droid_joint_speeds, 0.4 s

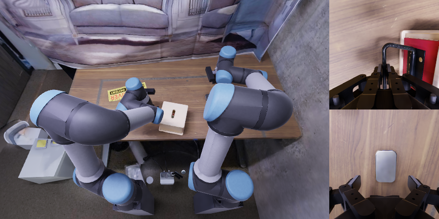R joints -195 -72 106 -124 -90 -112, 573 -269 120, -1 0 -100, 99 12 -1, 85. L joints -204 -77 128 -144 -105 -11, 442 126 54, -7 -26 -96, -23 -94 27, 8. Camera -124 39 1057, 51 1 -86, -2 -100 -3

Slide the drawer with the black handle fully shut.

[0.00, 0.00, 0.00, 0.00, 0.00, 0.00, 0.00, -0.02, 0.00, 0.00, -0.01, 0.00, -0.02, 1.00]
